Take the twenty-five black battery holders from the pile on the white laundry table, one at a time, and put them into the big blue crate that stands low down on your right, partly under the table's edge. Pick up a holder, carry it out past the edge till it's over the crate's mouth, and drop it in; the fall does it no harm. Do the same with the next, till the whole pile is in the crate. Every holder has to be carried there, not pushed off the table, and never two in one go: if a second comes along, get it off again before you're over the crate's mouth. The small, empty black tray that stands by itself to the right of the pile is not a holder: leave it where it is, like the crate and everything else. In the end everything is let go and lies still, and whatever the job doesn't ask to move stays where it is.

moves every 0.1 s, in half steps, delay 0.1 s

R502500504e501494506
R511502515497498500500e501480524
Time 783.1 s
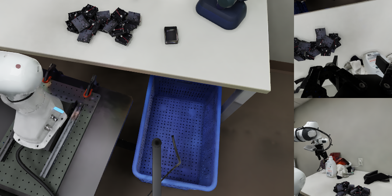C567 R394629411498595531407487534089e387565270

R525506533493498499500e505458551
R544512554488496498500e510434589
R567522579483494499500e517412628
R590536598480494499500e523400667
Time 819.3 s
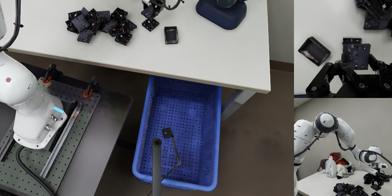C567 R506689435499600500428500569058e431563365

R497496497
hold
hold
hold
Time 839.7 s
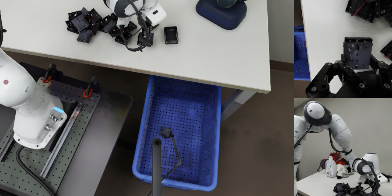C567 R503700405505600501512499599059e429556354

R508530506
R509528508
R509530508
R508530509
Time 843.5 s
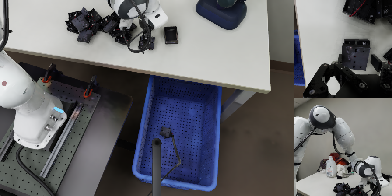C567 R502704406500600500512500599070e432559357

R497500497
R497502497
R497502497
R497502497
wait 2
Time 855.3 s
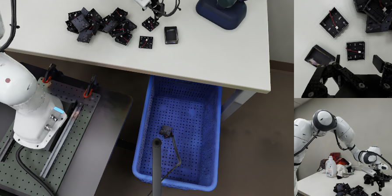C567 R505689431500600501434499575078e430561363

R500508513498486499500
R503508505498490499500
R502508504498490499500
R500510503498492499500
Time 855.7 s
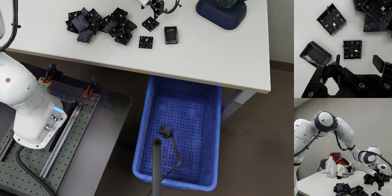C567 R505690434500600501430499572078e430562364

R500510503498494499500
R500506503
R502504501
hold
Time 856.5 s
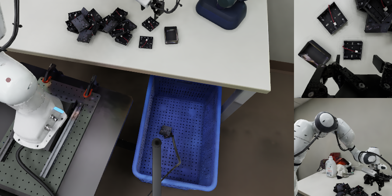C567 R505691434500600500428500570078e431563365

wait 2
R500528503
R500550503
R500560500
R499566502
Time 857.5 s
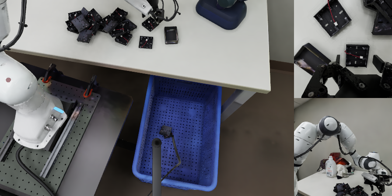C567 R506702433502600498428503570078e433567369

R495526509505502504500
R495522509505502504500
R495522509505502504500
R497522510505502504500
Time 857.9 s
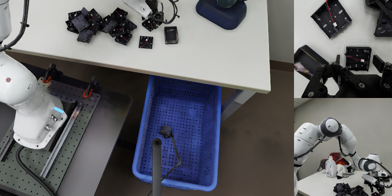C567 R505705432502600498428503569078e434569371

R497520510505502504500
R497516510505502504500
R497512510505502504500
R497508510505502504500
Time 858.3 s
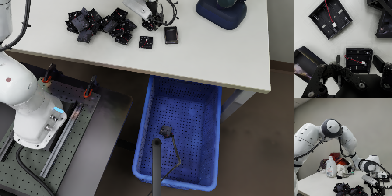C567 R505708432502600497428503569078e435570372

R497504510507502504500
R497504510507502504500
R497504510505502504500
R496504505
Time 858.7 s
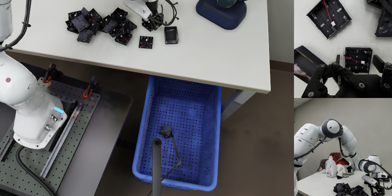C567 R505708433501600499428501570078e435570372

R497502503
R500502503
hold
hold
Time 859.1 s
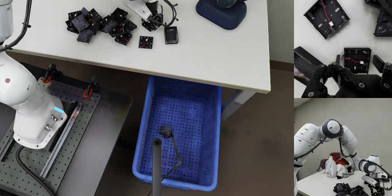C567 R505708434500600500429500570078e436571372

hold
hold
hold
R498498499500500500460
R498498499500500500460
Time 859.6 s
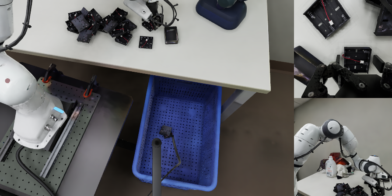C567 R505708434500600500429500570074e436571372

R498498499500500500460
R498498499500500500460
R498498499500500500460
R498498499500500500460
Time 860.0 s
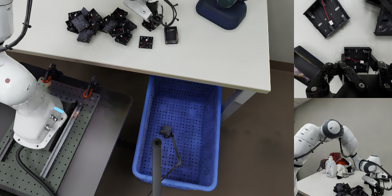C567 R505708434500600500429500570058e436571372

R498498499500500500460
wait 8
R498452499
R498408499
R498392496
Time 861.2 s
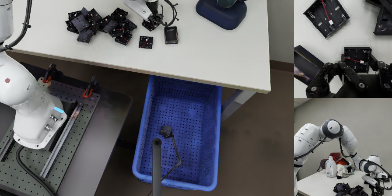C567 R505707434500600500429500570058e435570371

R496390492
R495424488
R494460485
R493488484
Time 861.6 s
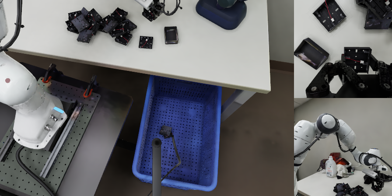C567 R506693436499600503429498570058e432564366

R494502482493500499490
R496504483493500499490
R497502485494500498490
R499500489
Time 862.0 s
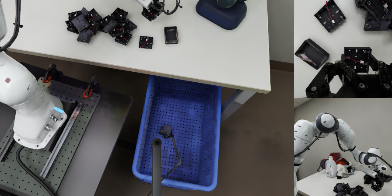C567 R505692435499600502428498570058e432564365

R498498493
R498496499
R498496499
R497496500
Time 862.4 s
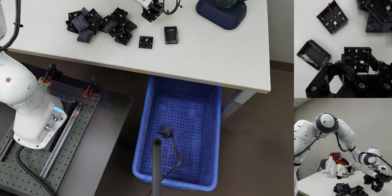C567 R505693434500600500428500569058e431563366

hold
hold
hold
hold
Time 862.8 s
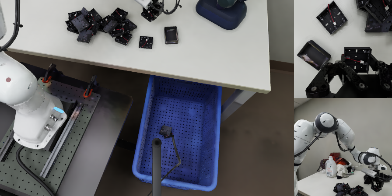C567 R505692434500600500429500570058e431563365

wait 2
R540494448500506500490e508494484
R623478306498526499490e524476439
R618478312498524499490e523478441
R661462159500542500490e529458389
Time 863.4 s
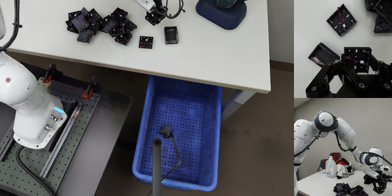C567 R513691423501600498434502575058e432562362

R603468243502528501490e516466412
R588460135506542502490e507456379
R542470247506528502490e496466411
R516472197510538503490e486462395
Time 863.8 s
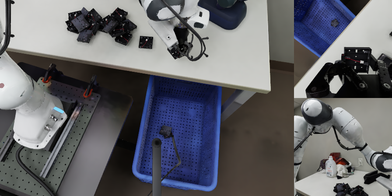C567 R534686367501600495454505589058e436557347

R493476248512532502490e481468409
R488484332510520500490e482478436
R490488421510508498490
R498492496508498496490
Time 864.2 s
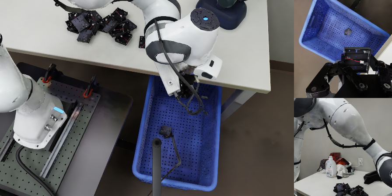C567 R533684334499600497468503595058e435553336

R505498525507496498490
R511500522505494497490
R511500515505496497490
R513500506504496495490
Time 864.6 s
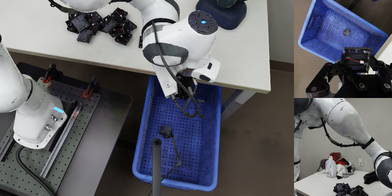C567 R532683335498600499468501595058e433552335

R513498500
R510500498
R508500496
R504502495
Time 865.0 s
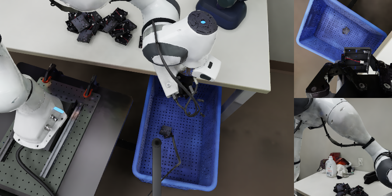C567 R533683336500600500467500594058e433552335

R503502497
R501502496
hold
hold
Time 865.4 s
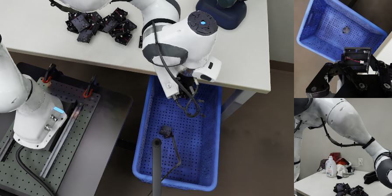C567 R533683335500600500467500594058e433552335

hold
hold
R500500500499500502520
R500498500499500502520
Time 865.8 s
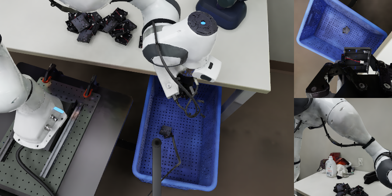C567 R533683335500600500467500594058e433552335

R500498500499500502520
R500498500499500502512
hold
hold
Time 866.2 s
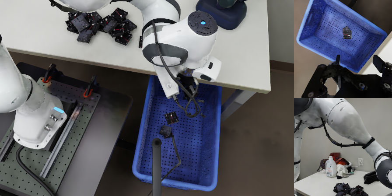C567 R533683335500600500467500594079e433552335

hold
hold
hold
hold
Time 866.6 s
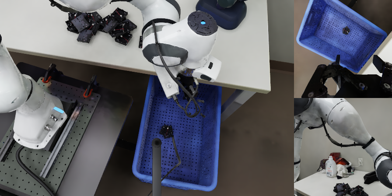C567 R533683336501600500467500594079e433552335

R498500534499496502500e501502508
R489504630499482502500e497504532
R459510761497462500500e491508565
R460510734497468500500e492508560
R409518819494458501500e481514583
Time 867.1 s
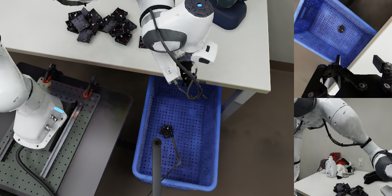C567 R531683355500600501456499590079e432553338

R431516713494472501500e490512559
R368518783496458499500e476514576
R401514696496472499500e481512554
R326514761498460499500e463514570
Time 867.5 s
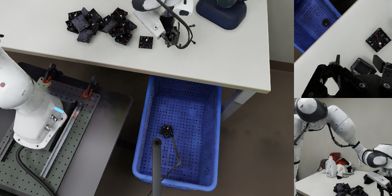C567 R513685403500600500436500576079e428554350

R373512680498472499500e472510552
R311512715498464499500e458512561
R287512703498462499500e453514560
R335510647498474499500e464510543
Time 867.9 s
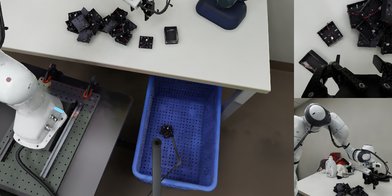C567 R490686431499600501423499564079e424555357

R371510604498482499500e472508534
R446508544498492499500e488506518
R491506511
R510504498
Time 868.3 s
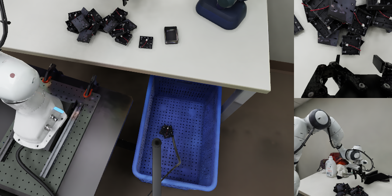C567 R468686449499600501416499554079e419556362

R509504495
R508504496
R505504497
R504504498
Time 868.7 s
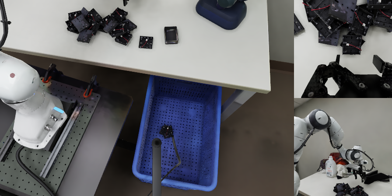C567 R469687449499600501416499554079e419556362

hold
hold
hold
hold
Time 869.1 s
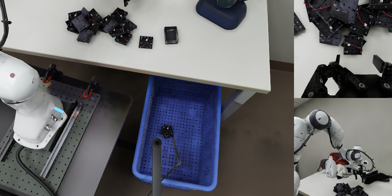C567 R470687448499600500416499554079e419557363

hold
R492526494
R490548487
R488558483
R490562487
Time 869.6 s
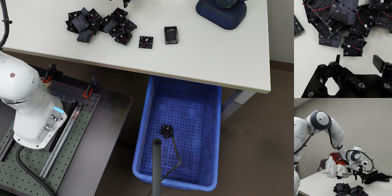C567 R469690448499600499416500555079e420557364

R492556491
R494546495
R494538498
R494530498
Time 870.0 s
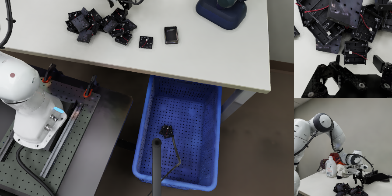C567 R469698446499600498416501555079e421560367

R494526498
R494520498
R493520499
R493520499
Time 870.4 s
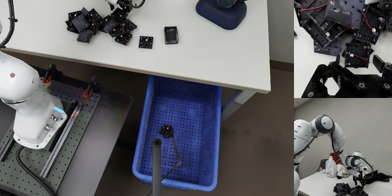C567 R469702446500600498416501554079e422562369

R493520499
R493514499
R493508499
R492504501
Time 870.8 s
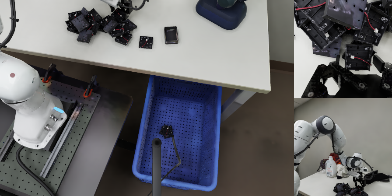C567 R469704446500600498416501554079e422563370

R493502502
R493502502
R493502499
R491500498
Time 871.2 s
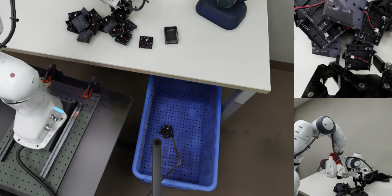C567 R469705446500600499416501555079e422563370

R494498498
R497496497
R500494497
R500494497
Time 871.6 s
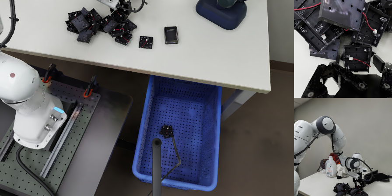C567 R468705446500600500417500555079e422563370

R500494497
R500494497
R500494497
R500496497
hold
